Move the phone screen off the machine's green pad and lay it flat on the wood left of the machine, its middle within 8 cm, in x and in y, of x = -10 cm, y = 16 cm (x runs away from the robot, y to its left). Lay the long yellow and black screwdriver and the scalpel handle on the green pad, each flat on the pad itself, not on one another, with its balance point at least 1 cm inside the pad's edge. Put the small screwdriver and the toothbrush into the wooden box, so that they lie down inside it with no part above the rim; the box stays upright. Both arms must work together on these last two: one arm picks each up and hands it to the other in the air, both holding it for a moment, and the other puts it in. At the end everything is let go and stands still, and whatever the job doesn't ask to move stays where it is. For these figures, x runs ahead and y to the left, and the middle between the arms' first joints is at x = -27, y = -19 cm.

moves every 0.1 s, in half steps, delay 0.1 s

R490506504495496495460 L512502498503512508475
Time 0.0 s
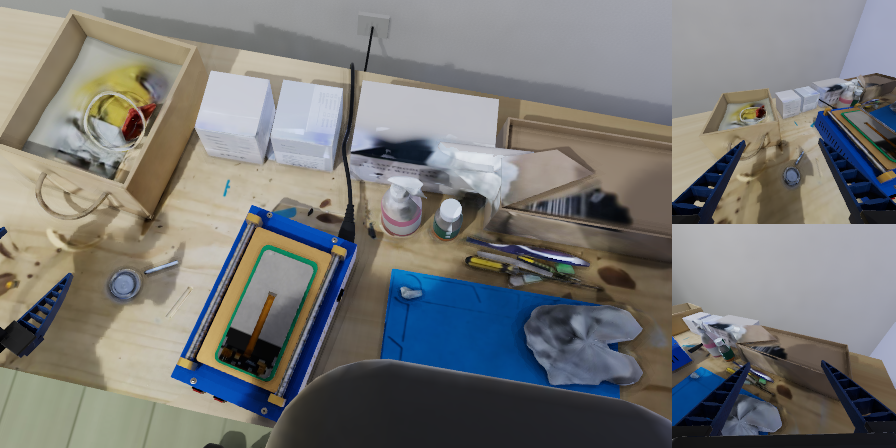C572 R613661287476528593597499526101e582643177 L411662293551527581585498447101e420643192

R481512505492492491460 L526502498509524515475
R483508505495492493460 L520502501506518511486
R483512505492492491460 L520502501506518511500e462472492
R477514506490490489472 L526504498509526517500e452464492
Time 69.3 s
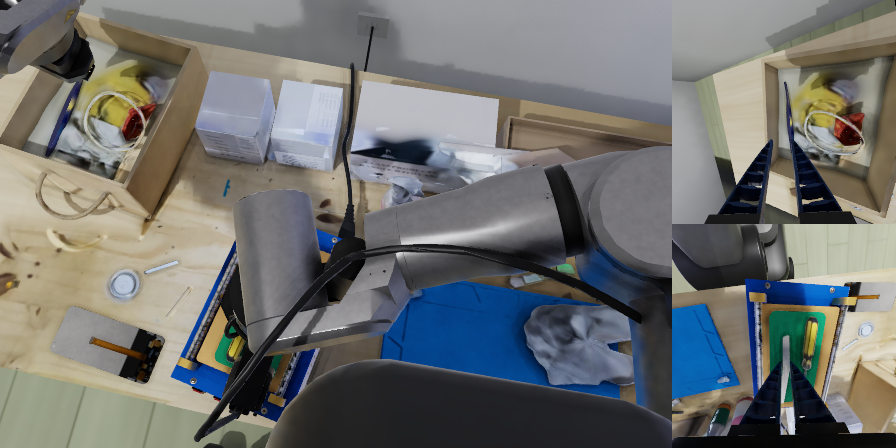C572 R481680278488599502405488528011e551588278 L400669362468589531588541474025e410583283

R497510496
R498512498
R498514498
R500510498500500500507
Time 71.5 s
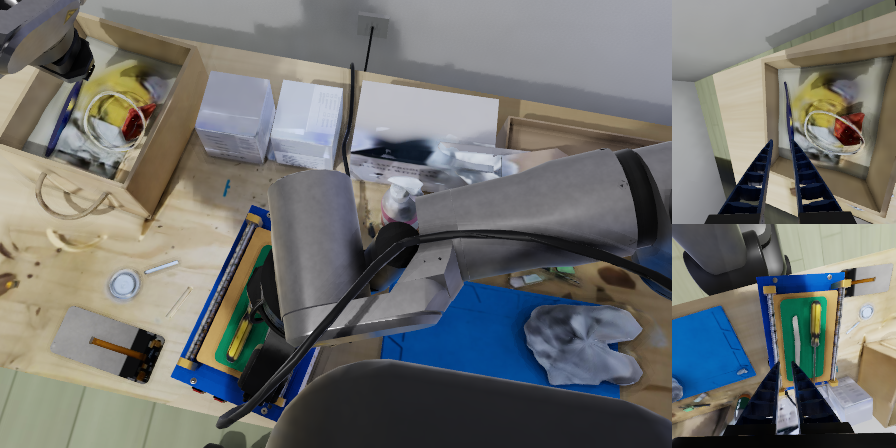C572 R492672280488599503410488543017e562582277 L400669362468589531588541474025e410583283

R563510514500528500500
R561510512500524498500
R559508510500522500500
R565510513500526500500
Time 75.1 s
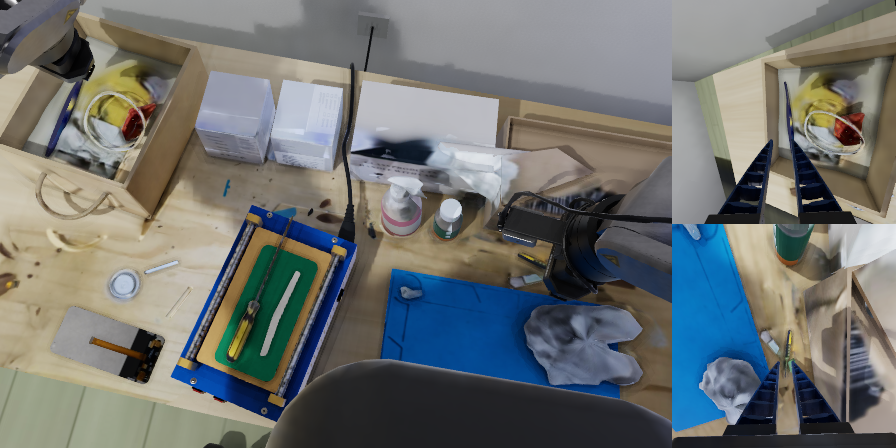C572 R579700302500599511535489593017e609591251 L400669362468589531588541474025e410583283

R507510505500506500500
R507508505
R505508505498504500500
R505508503
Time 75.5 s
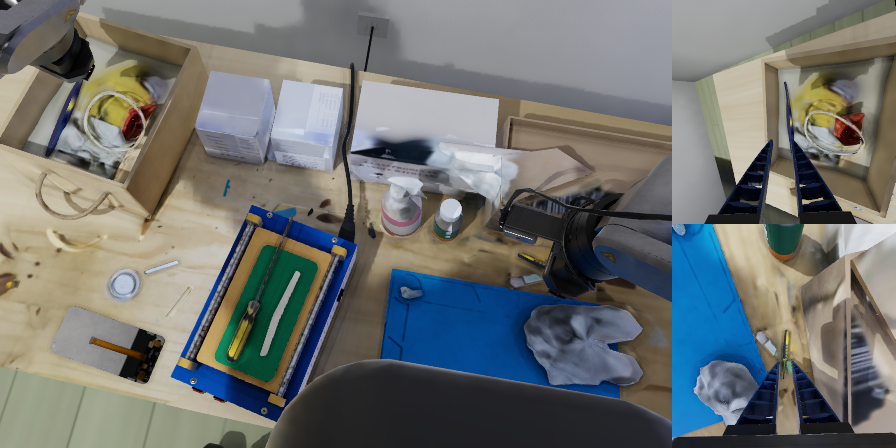C572 R580702303500599511538490592017e608592252 L400669362468589531588541474025e410583283

R502504502
hold
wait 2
R500516502500512500500
R498534502500520500500
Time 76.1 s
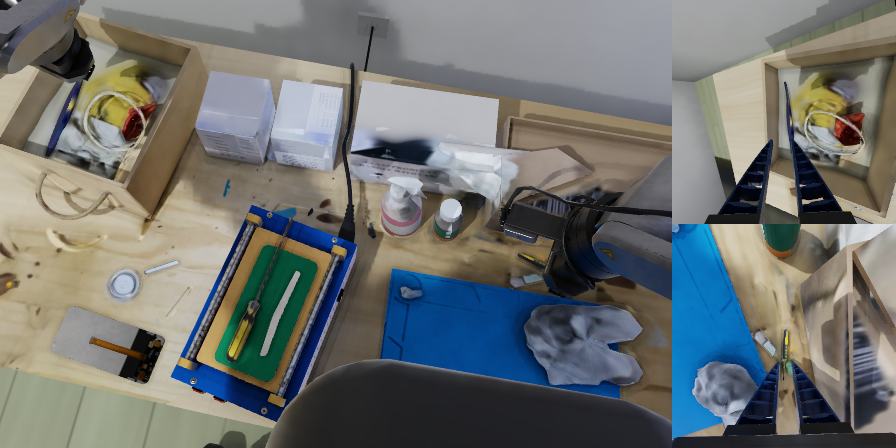C572 R580705304501599511543490590017e607594253 L400669362468589531588541474025e410583283

R498534500500510500500
R500526500
R502518502
R502516502
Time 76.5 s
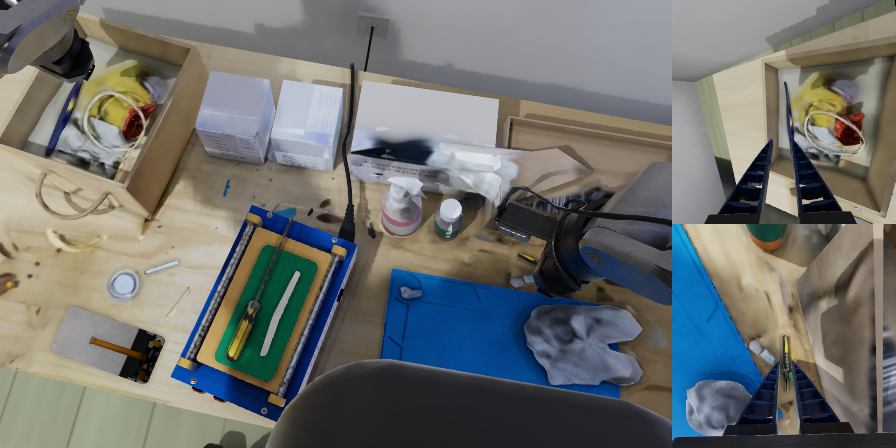C572 R580709304501599511546490588017e606597254 L400669362468589531588541474025e410583283

R502510502
R502506502
R502504502500500500483
R502502500500500500483
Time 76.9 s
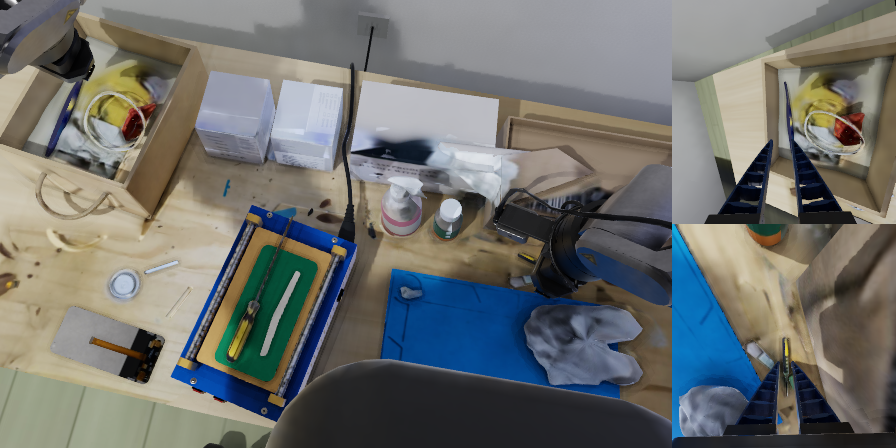C572 R580711304501599511546490588007e605598255 L400669362468589531588541474025e410583283

R500500500500500500494
R500500500500500500494
R500500500500500500494
R500492498
R500484498
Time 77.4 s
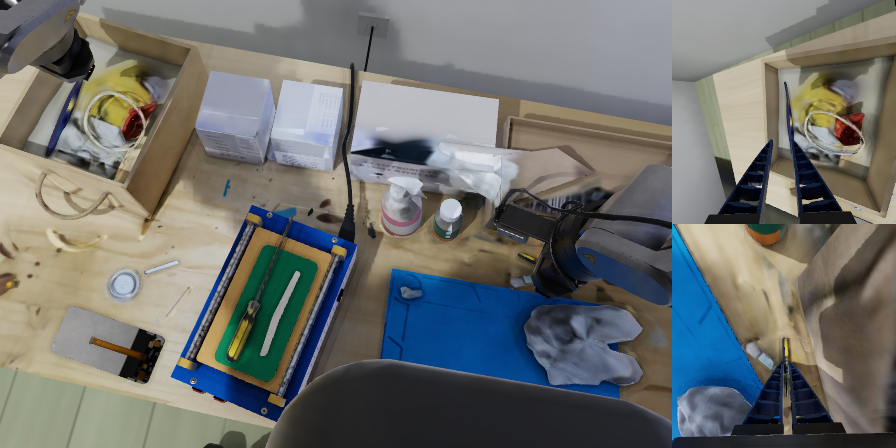C572 R580710304501599510546490589007e606596254 L400669362468589531588541474025e410583283

R501442496
R501404492
R498384498
R497384496
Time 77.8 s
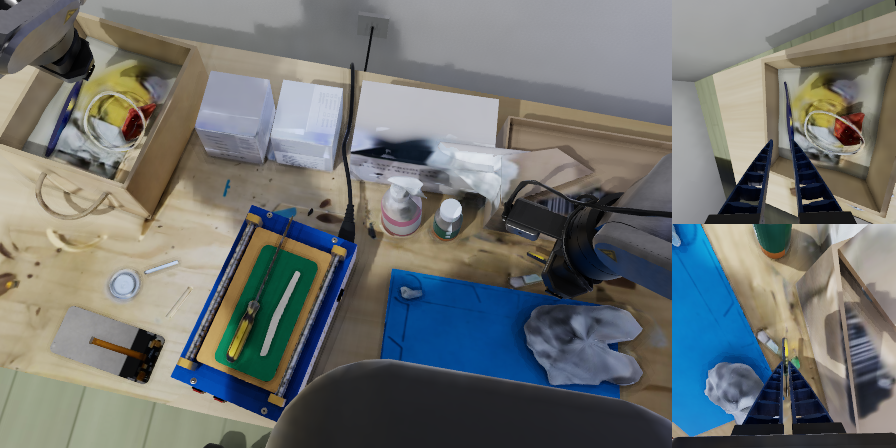C572 R580692301501600509546491588007e610587250 L400669362468589531588541474025e410583283

R497384496
R497386496
R498430500
R499474506
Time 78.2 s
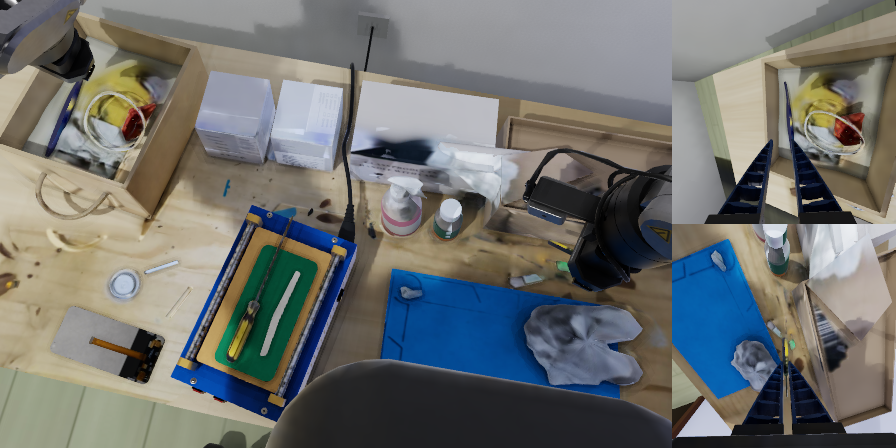C572 R580675300501599511546490588007e613579245 L400669362468589531588541474025e410583283

R500498500
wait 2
R490498500501504504494e500500500
R461498496498516514494e498500502
R422494493495530529494e497502507
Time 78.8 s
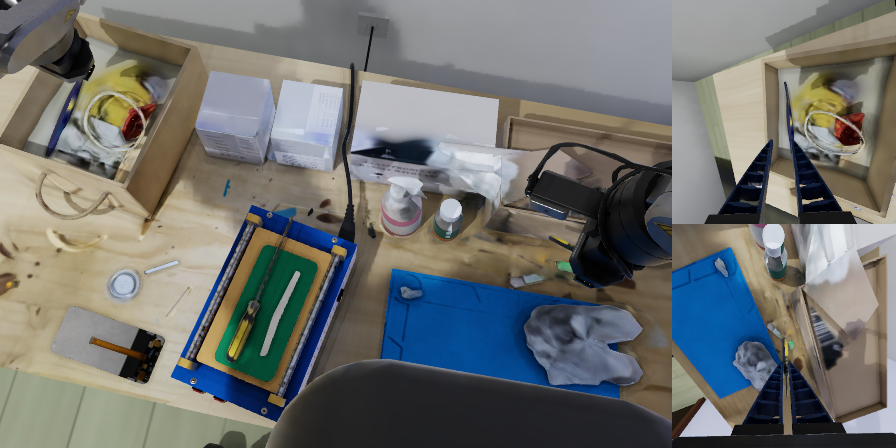C572 R576675299497599510551493586007e613578245 L400669362468589531588541474025e410583283

R387488493491540542494e493504509
R363476495486550551494e494506511
R354462498479560556494e492508513
R351446505473564559494e492508513
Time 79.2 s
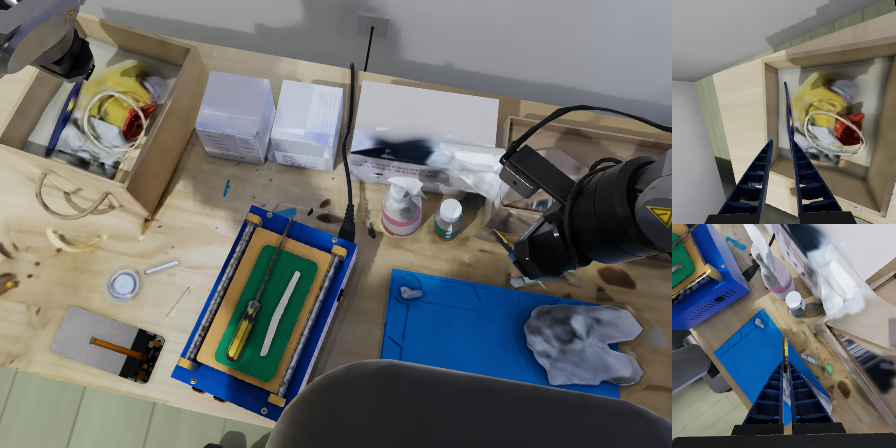C572 R545669298459591506578531554007e611579248 L400669362468589531588541474025e410583283

R358434512469564558494e492508513
R373426517465560555494e492508513
R392426520464554549494e492508513
R417434522468546540494e493506509
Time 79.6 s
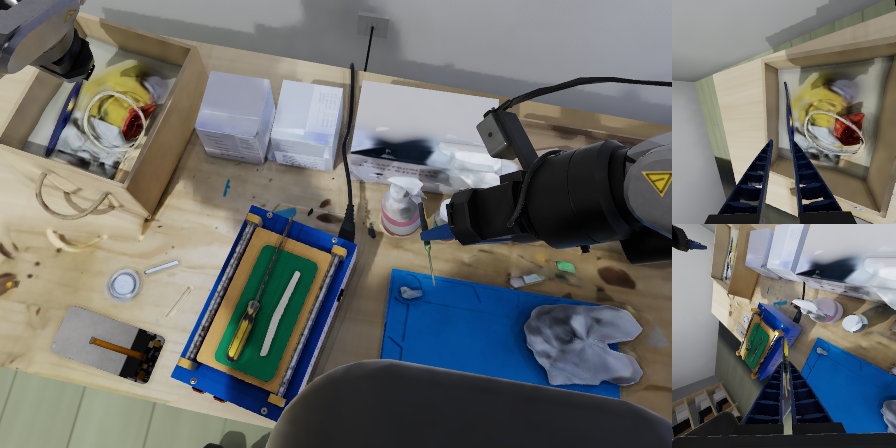C572 R522655301433574509574566510007e610580250 L400669362468589531588541474025e410583283

R441448520475534531494e495504507
R465468512485518519494e497504505
R487488506495506507494e498502502
R498498502
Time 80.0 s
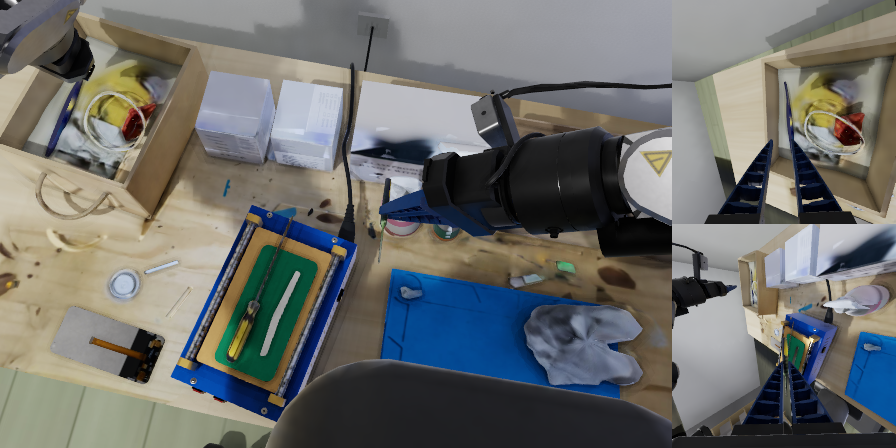C572 R513648303424564512564577491007e609581251 L400669362468589531588541474025e410583283

hold
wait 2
L521508494499500494500e498502498
L580528482496500476500e496508499
L659548459490500453500e493516497
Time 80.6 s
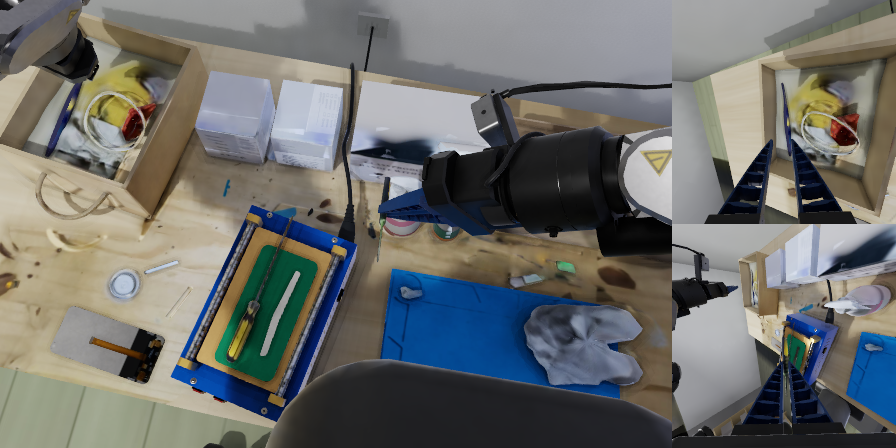C572 R513648304424564512563577491007e609581251 L412673359479593529592529474025e410585283

L726548436485500434500e493524497
L771524410479500422500e491530495
L783482387472500418500e491532493
L775436373468502416500e490534491
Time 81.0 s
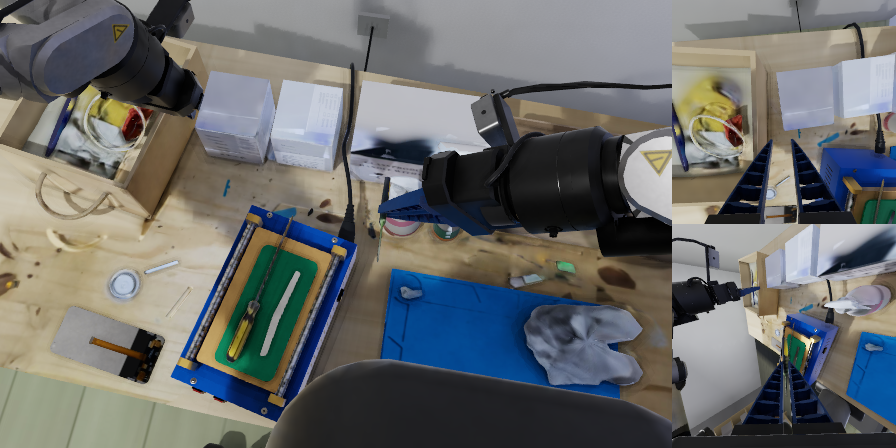C572 R513648304424564512563577491007e609581251 L461676343526595515594478475025e408589282

L741398368464502421500e488534490
L697376371464502429500e488530490
L648374390468502443500e488526490
L597396415475504458500e490520491
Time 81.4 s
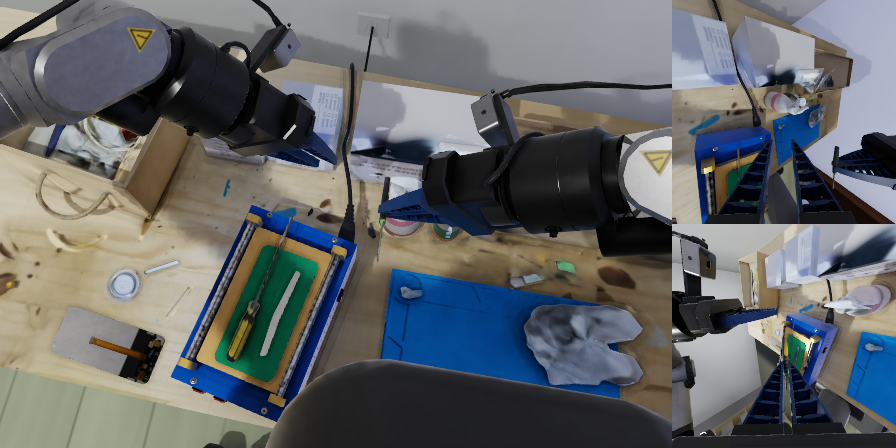C572 R513648304424564512563577491007e609581251 L503652317570571493570429487025e406595281

L552434449485502474500e493512493
L517476481494500491500e495506497
L501496496
hold
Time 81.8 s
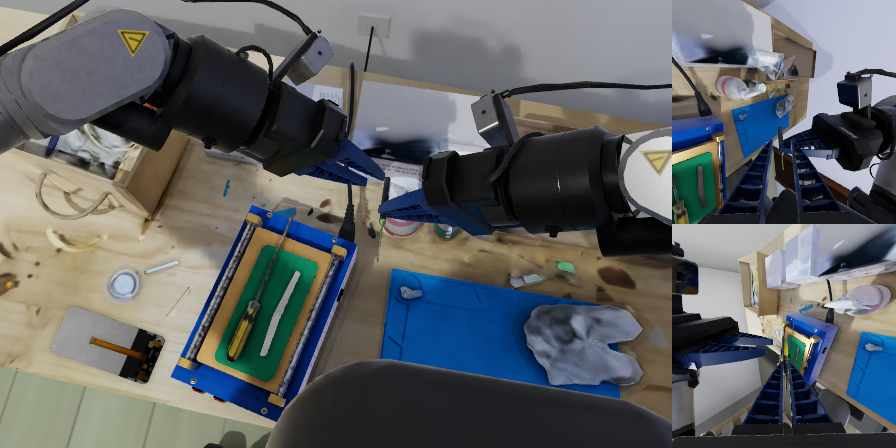C572 R513648304424564512563577490007e609581251 L510644310578562488561421491025e406597280

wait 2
L504504499
L508508499
L512510498
L512510498
L510508498
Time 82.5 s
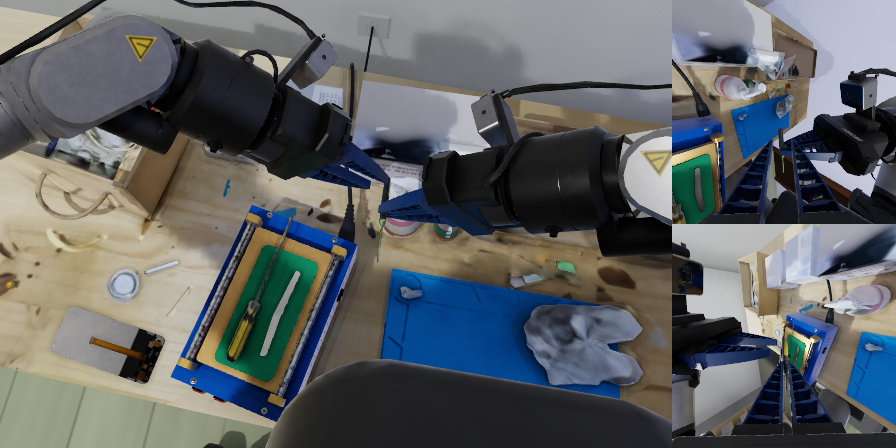C572 R513648304424564512563577490007e609581251 L512646310578562488561421491025e407598280

L508508501
L508506501
L508506499
L508506499
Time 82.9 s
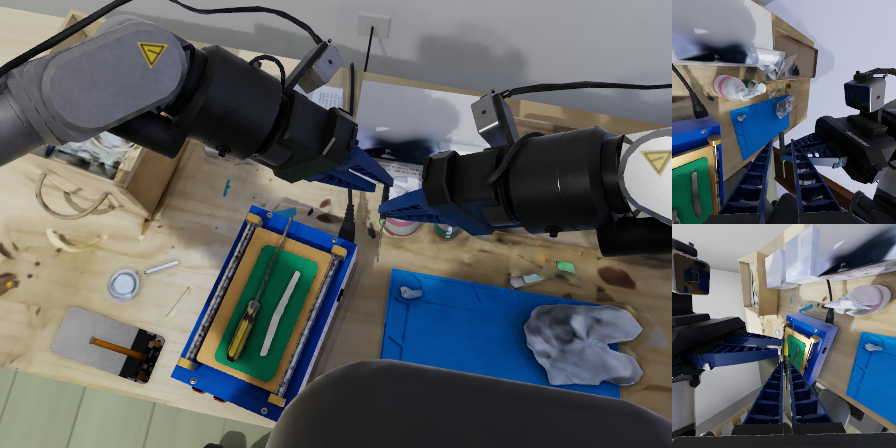C572 R513648304424564512563577490007e609581251 L513647310578562488561421491025e407599281

L508506499
L508506499
L508506501
L508506501
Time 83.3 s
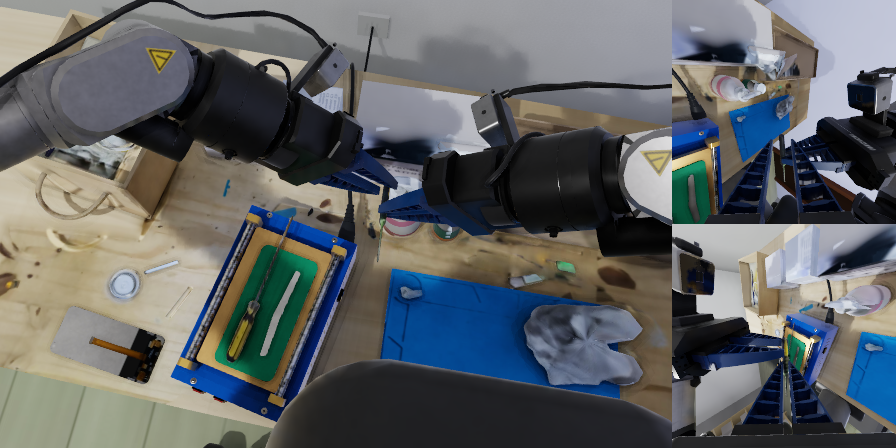C572 R513648304424564512563577490007e609581251 L514648309578562488561421491025e408599281

L508504499
L508504499
L508504499
L506504499500500500474
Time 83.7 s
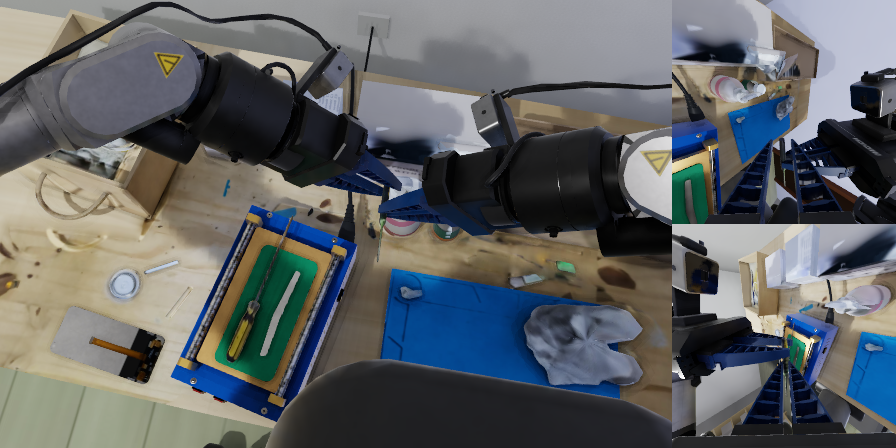C572 R513648304424564512563577490007e609581251 L516649309578562488561421491019e409600282

L504502499500500500474
L502500502502500500488
L502500502502500500494
L502500500500500500494
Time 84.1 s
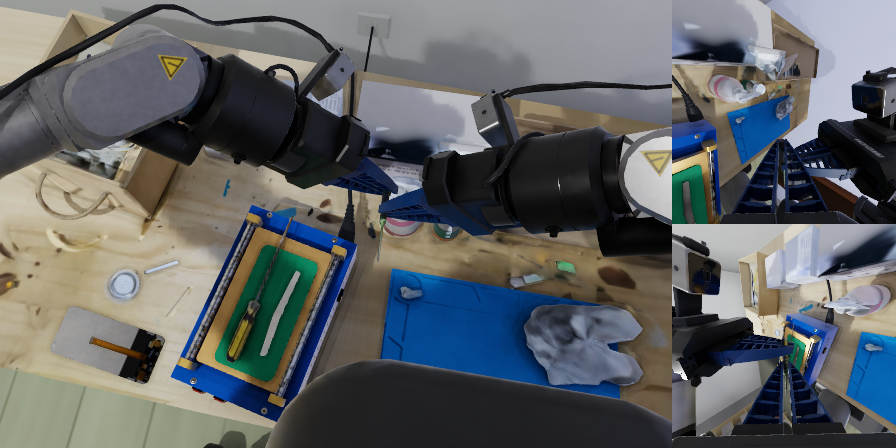C572 R514648304424564512563577490009e609581251 L516649309578562488561421491007e409600282

L500500500500500500494
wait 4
R498500500500500500518
R500500500500500500518
R500500500500500500513
hold
hold
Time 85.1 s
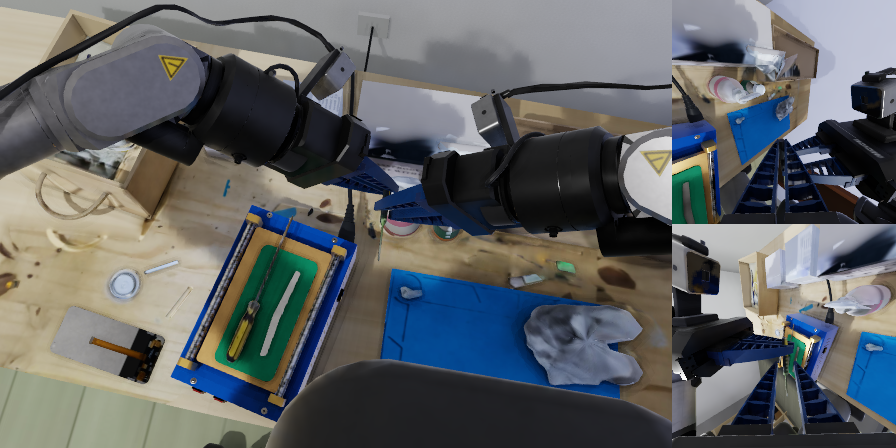C572 R513648304424564512563577490023e610581250 L516649309578562488561421491007e409600282

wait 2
R522478496
R541458493
R552428497502502500537
R552408495500500500537
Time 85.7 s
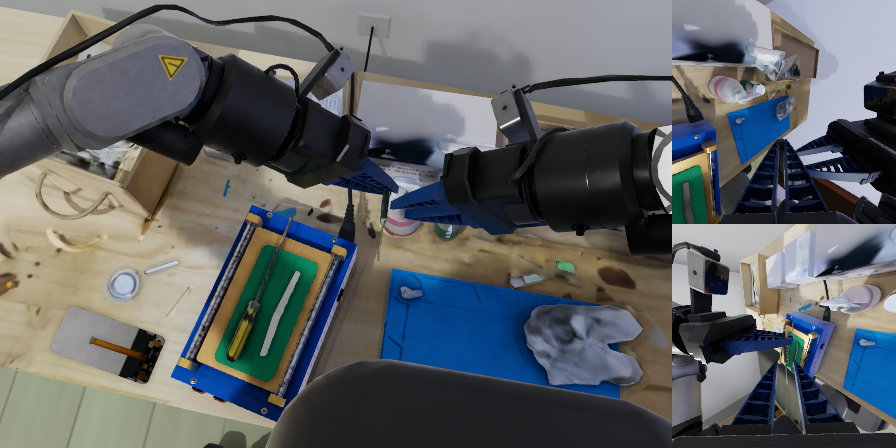C572 R520640302424564511564576489037e612578246 L516649309578562488561421491007e409600282

R531438501502500500523
R512480508504502499505
hold
hold
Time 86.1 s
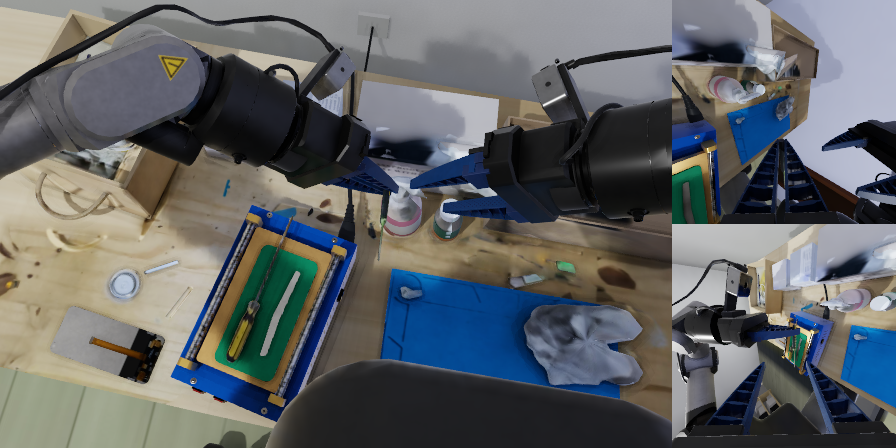C572 R524633302424564512563577490059e614575242 L516649309578562488561421491007e409600282

hold
L490508516505500503494e500498500
L459530556516498513494e498496500
L410556606531494525494e496492499
L358572646541492538494e491488495
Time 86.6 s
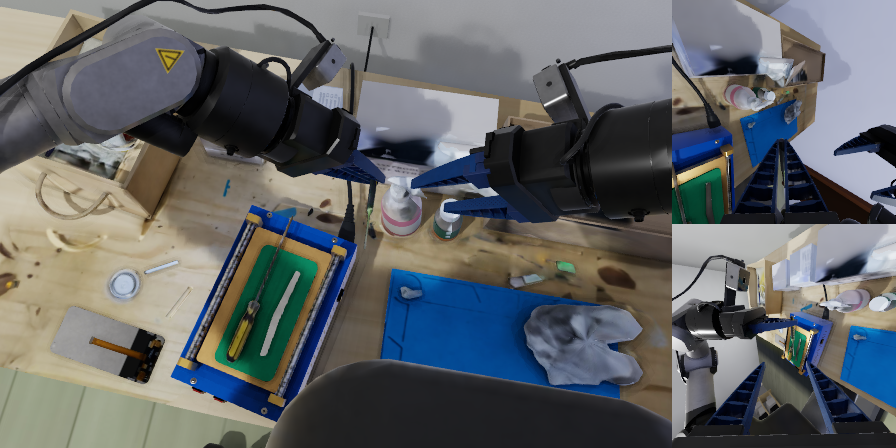C572 R524633302424564512564577490059e614575242 L503658324569573500571433479007e409599282

L303576665543492552494e489484496
L257568661539492560494e489482496
L223552640533492565494e489482494
L207532604524492569494e489482494
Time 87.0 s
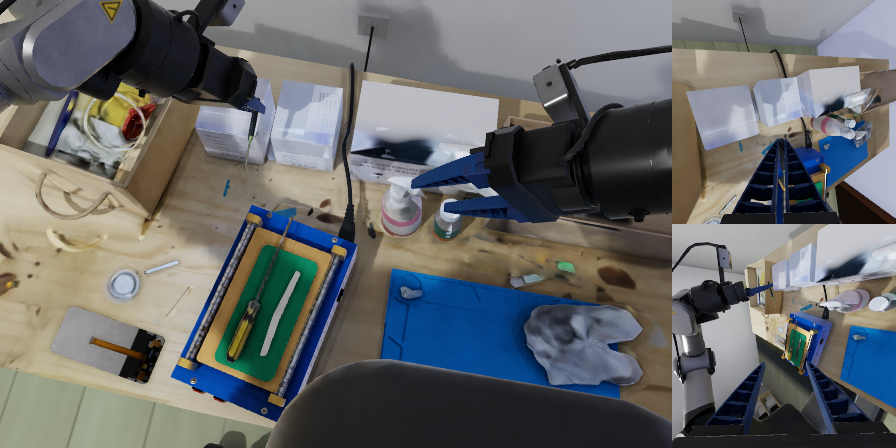C572 R524633302424564512564577490059e614575242 L451671355530592524592478469007e407596281

L215510564513490565494e489484494
L252494532503490554494e491486495
L307486508499490541494e495490497
L386486499498494525494e495494497
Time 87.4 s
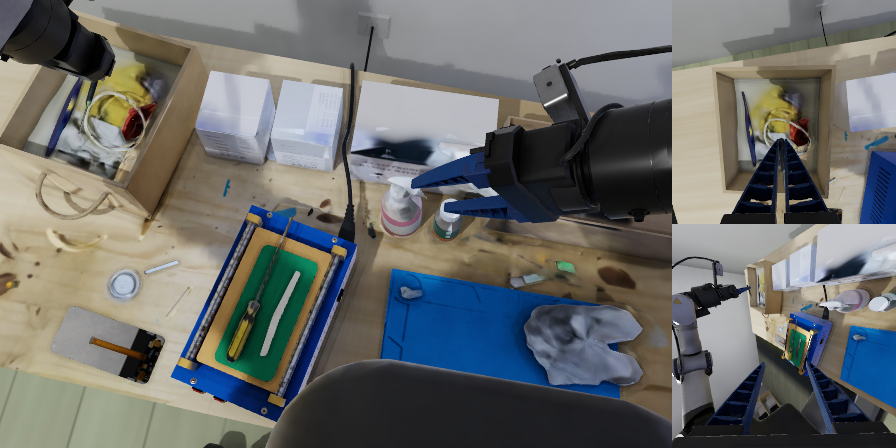C572 R524633302424564512564577490059e614575242 L407671361496596528596512473007e405594280

L457492499500498510494e498496498
L494498501
hold
hold
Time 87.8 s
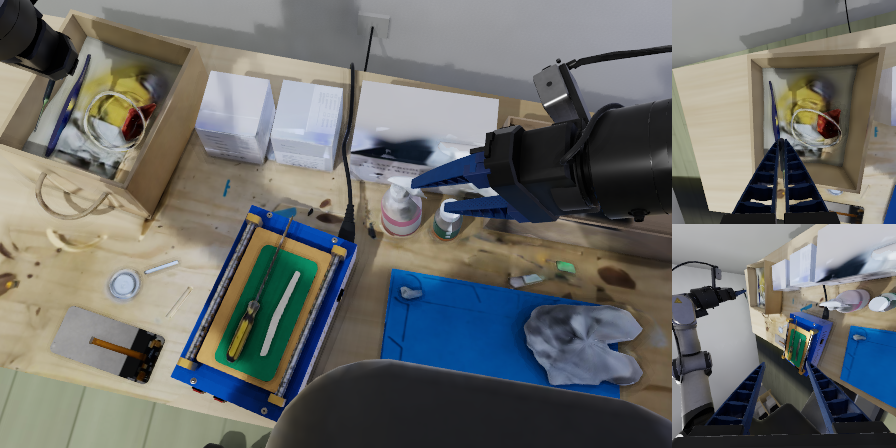C572 R524633302424564512564577490059e614575242 L402670360492596527595516474007e405594280

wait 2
L496510503
L496522501
L498532498498498502494
L498534498
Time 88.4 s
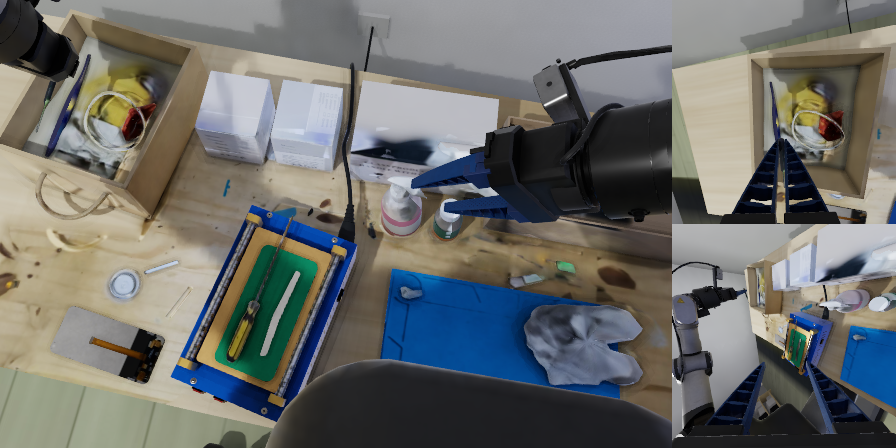C572 R524633302424564512564577490059e614575242 L401674361491596528595517474007e406595280

L498532498
L493532497498500502494
L496532499
L498530500498500502494
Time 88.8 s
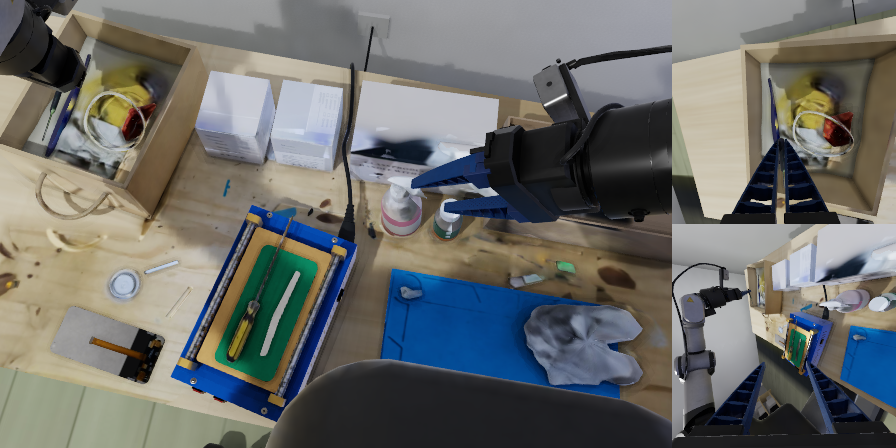C572 R524633302424564512564577490059e614575242 L401679361490596527595517474007e407598281

L496530499
L498532498498500502494
L496532499
L498532498498500502494
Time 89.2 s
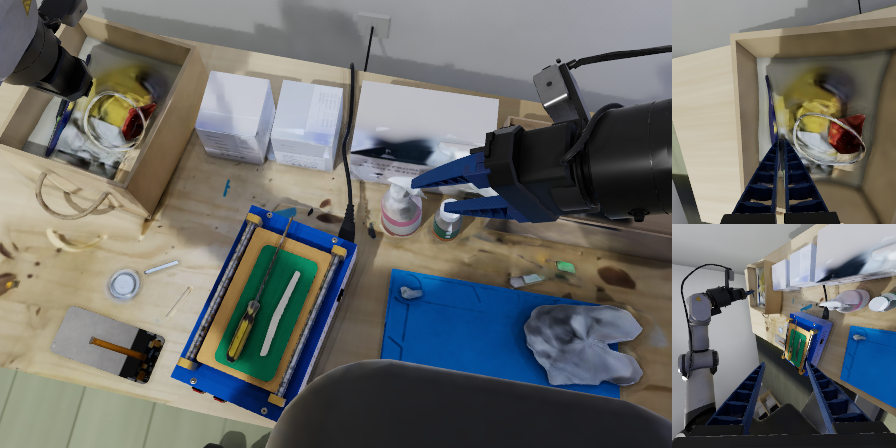C572 R524633302424564512564577490059e614575242 L400685361488596527595519474007e410601282

L496532499499498504494
L498532498
L498532498
L495530497
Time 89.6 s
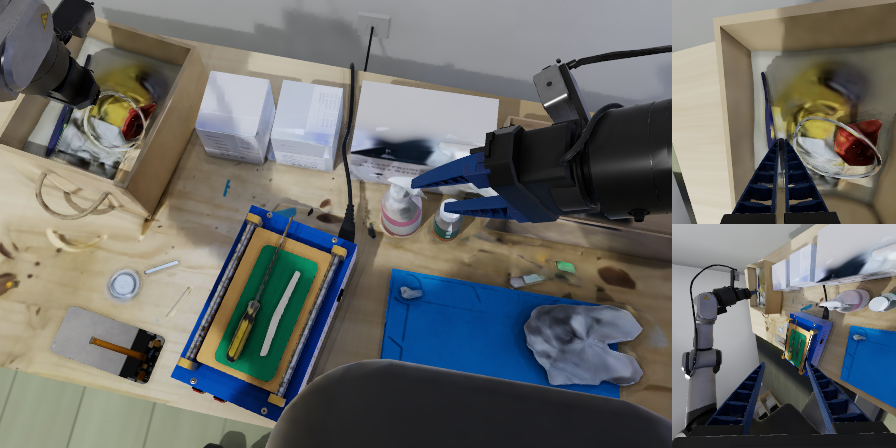C572 R524633302424564512564577490059e614575242 L399691361486596526595520475007e413604283

L498524498
L500520500
L502512500500500502514
L502504500500500500511
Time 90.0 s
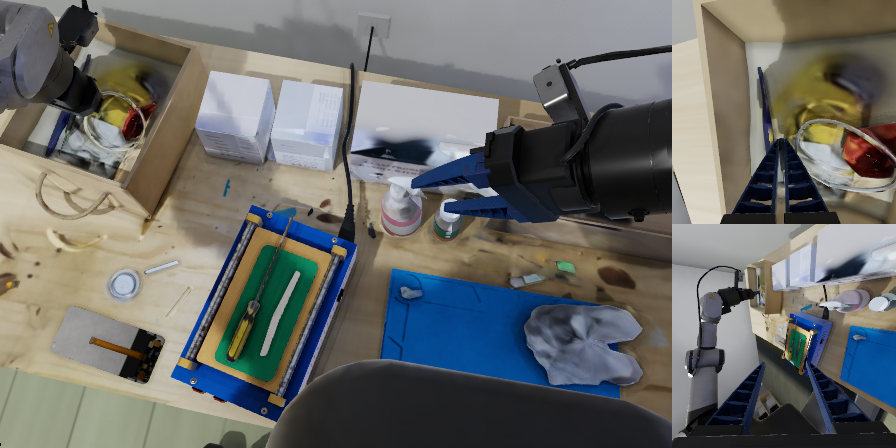C572 R524633302424564512564577490059e614575242 L399695361486595526594521475013e415607284

L500502498498500500507
hold
L504500501
hold
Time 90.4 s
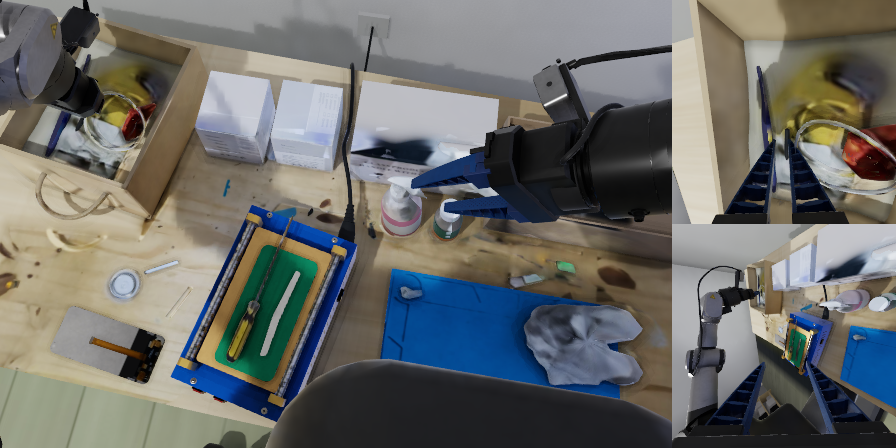C572 R524633302424564512564577490059e614575242 L399695361486596526595521475016e415606284

L504482499
L506464499
L508426499
L512398496
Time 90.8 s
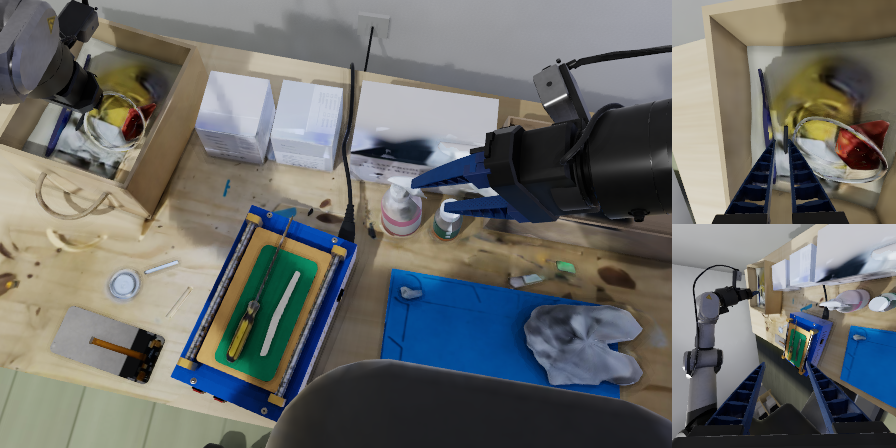C572 R524633302424564512564577490059e614575242 L400685360486596525595521475016e411600282

L514384500502502500533
L516384501502502500533
L511432502502500500520
L505476503
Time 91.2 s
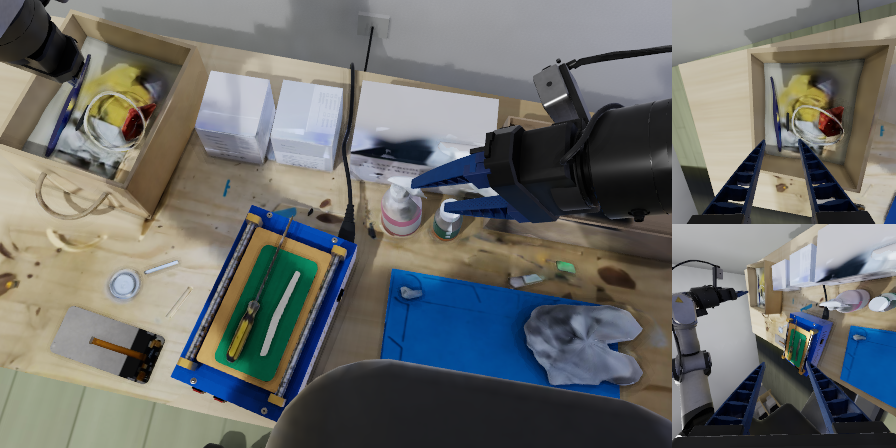C572 R524633302424564512564577490059e614575242 L403667360486596526595521475049e406592280

hold
hold
hold
hold
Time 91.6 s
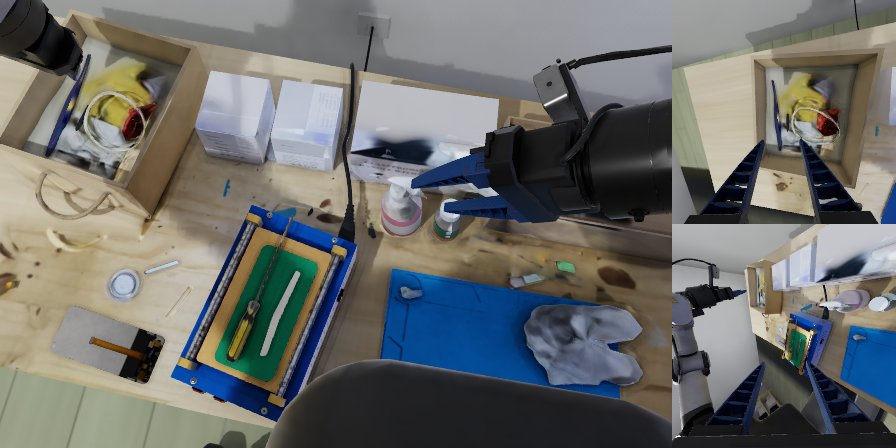C572 R524633302424564512564577490059e614575242 L403667360486596526595521475049e406591280

hold
hold
hold
hold
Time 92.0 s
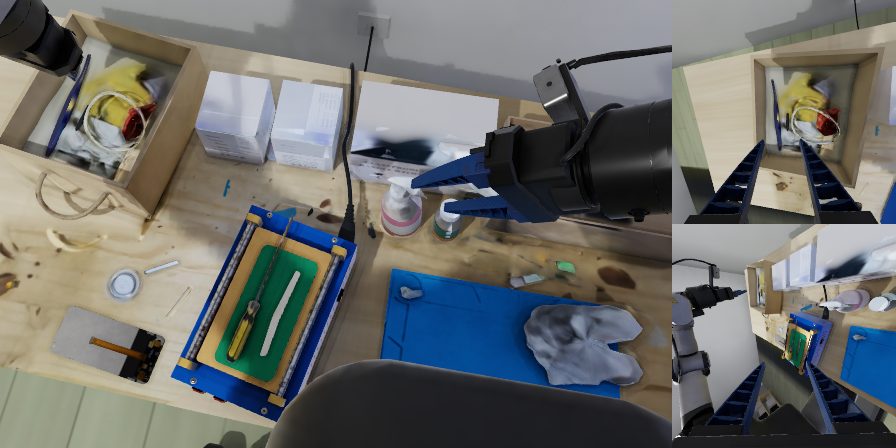C572 R524633302424564512564577490059e614575242 L403667359486596526595521475049e406591280

hold
hold
hold
hold
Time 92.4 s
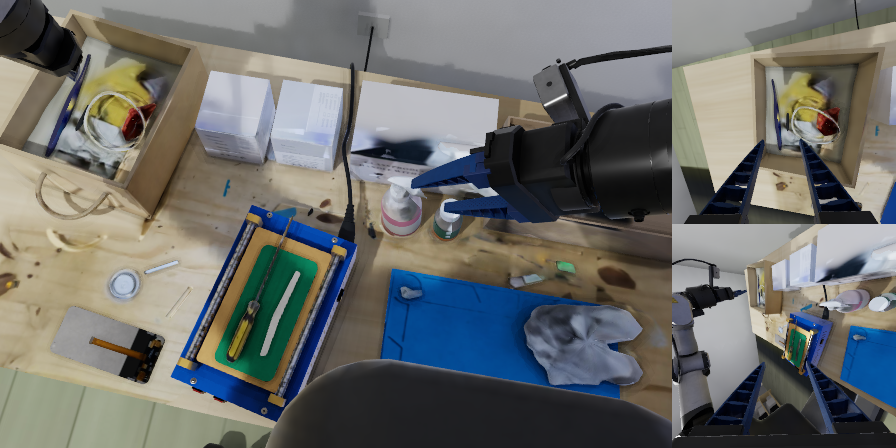C572 R524633302424564512564577490059e614575242 L403667359486596526595521475049e406591280

hold
hold
hold
hold
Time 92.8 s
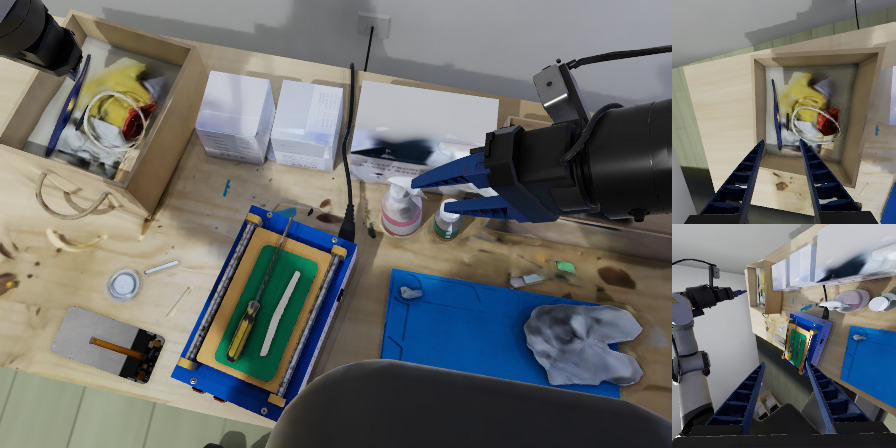C572 R524633302424564512564577490059e614575242 L403667359486596526595521475049e406591280

done
